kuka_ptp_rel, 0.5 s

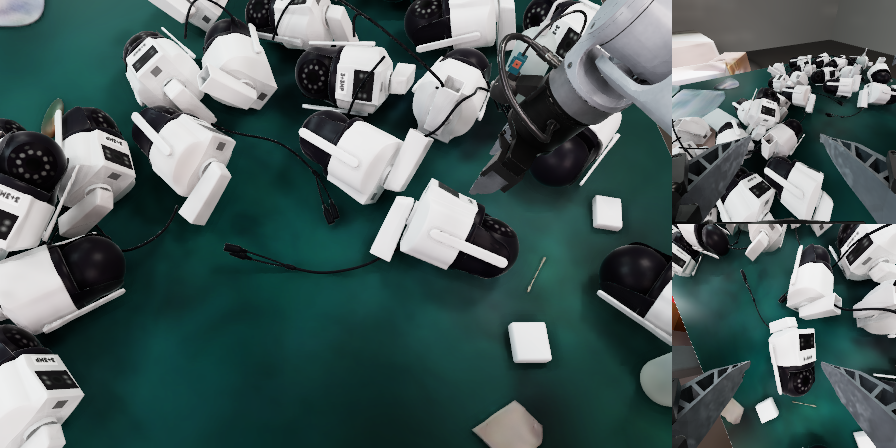R joints 14 -26 -22 -82 48 47 66, 443 -269 224, 3 39 -92, 80 -57 -21, 82. L joints -2 54 4 -127 -64 23 -44, 262 403 312, 77 -31 -55, -39 -92 -3, 83. Camera 95 -36 816, 44 -5 -90, -11 -99 0

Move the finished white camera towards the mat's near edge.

R: PTP_REL {A1 -0.01, A2 -9.79, A3 -1.70, A4 5.20, A5 -0.44, A6 2.07, A7 1.48}
